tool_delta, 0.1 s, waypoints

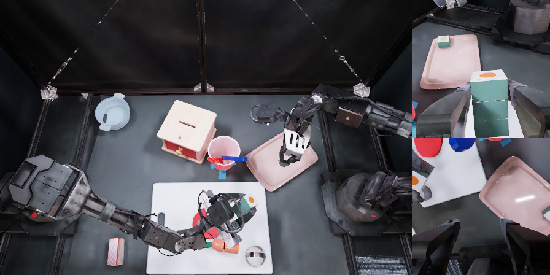R 206 756 323, -17 95 -25, 30 29 91, 51. L 98 802 198, 84 27 48, 50 1 -87, 36. Camera 937, -1 89 45, 100 2 0

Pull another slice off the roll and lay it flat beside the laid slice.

R511465501505507518501 L499501499500500501464
